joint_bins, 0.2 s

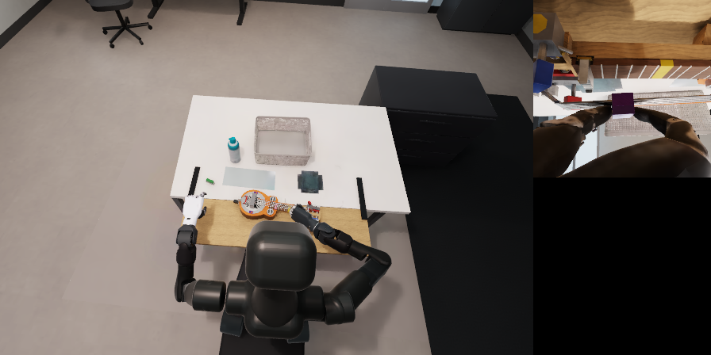R joints -44 -48 62 -15 -101 -4 7, 461 -106 98, 78 -1 -62, 3 100 3, 18, tips -16 97 166, -15 140 177, -33 104 137, -39 104 115, -53 104 115. L joints -8 30 18 -30 55 4 -35, 417 342 176, 51 -42 -75, 82 -2 57, 55, tips 41 99 150, 42 175 146, 50 116 106, 63 116 91, 86 113 82. Camera -88 29 1286, 52 3 -86, 8 -100 2

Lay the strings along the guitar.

127 131 128 128 128 127 131 0 128 128 128 128 128 128 128 128 128 128 128 128 128 128 128 128 128 128 128 128 128 128 247 128 128 128 128 128 128 128 128 128 128 128 128 128 128 128
